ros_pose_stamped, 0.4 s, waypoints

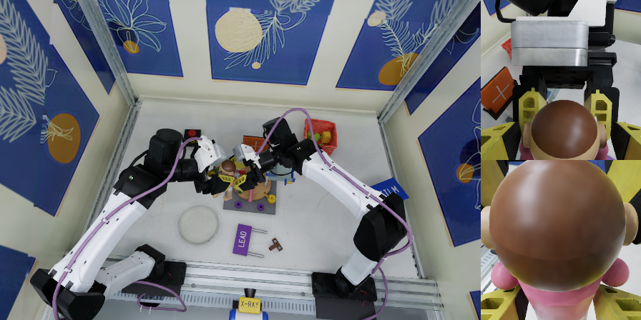R 235 79 266, -33 88 -35, 94 35 0, 45. L 231 86 323, 35 -83 -42, -92 -39 0, 65. Camera -119 40 946, 52 2 -85, 7 -100 2
right_pose: {position: {x: 0.2353, y: 0.0791, z: 0.2657}, orientation: {x: -0.467, y: -0.676, z: -0.326, w: 0.467}}
right_gripper: {position: 0.0448}
left_pose: {position: {x: 0.2312, y: 0.0857, z: 0.3233}, orientation: {x: 0.703, y: -0.467, z: 0.447, w: 0.296}}
left_gripper: {position: 0.0649}

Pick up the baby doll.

right_pose: {position: {x: 0.2342, y: 0.0797, z: 0.2672}, orientation: {x: -0.462, y: -0.677, z: -0.329, w: 0.469}}
right_gripper: {position: 0.0296}
left_pose: {position: {x: 0.2304, y: 0.0848, z: 0.3241}, orientation: {x: 0.704, y: -0.466, z: 0.446, w: 0.297}}
left_gripper: {position: 0.0664}
